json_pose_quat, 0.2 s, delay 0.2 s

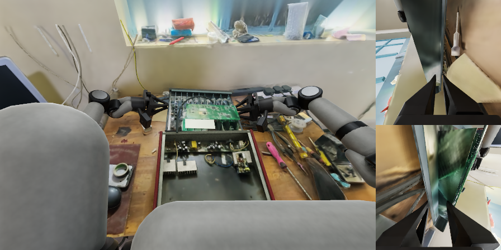R 540 -141 29, 23 85 -47, -1 48 88, 37. L 563 155 44, 29 -91 -30, 0 31 -95, 15. Base. Camera 65 62 438, 70 0 -72, 0 -100 0
{"right": {"position": [0.540, -0.141, 0.029], "rotation": [0.103, 0.055, 0.854, 0.506], "gripper": 0.037}, "left": {"position": [0.563, 0.155, 0.044], "rotation": [0.120, -0.084, 0.801, -0.580], "gripper": 0.015}, "base": [0.000, 0.000, 0.000]}

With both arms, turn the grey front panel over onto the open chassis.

{"right": {"rotation": [0.102, 0.055, 0.854, 0.506], "gripper": 0.038}, "left": {"position": [0.560, 0.152, 0.036], "rotation": [0.115, -0.084, 0.803, -0.578]}}
